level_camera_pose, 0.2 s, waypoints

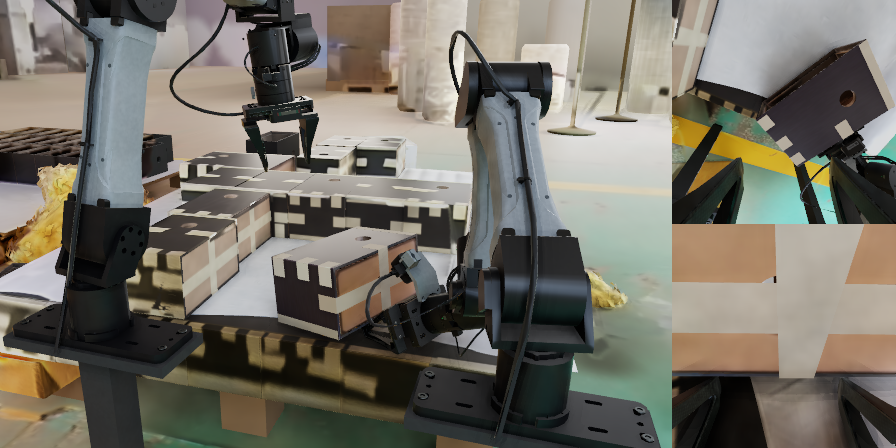R 85 418 823, -68 43 60, 66 0 75, 90. L -79 170 888, 12 99 4, 96 -13 23, 64. Camera 430, 0 30 95, 100 0 0
R521605456432543560566500575090 L480543472512599504596487523064

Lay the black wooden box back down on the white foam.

R525603453432543560566500575090 L477540468508599512600492501065
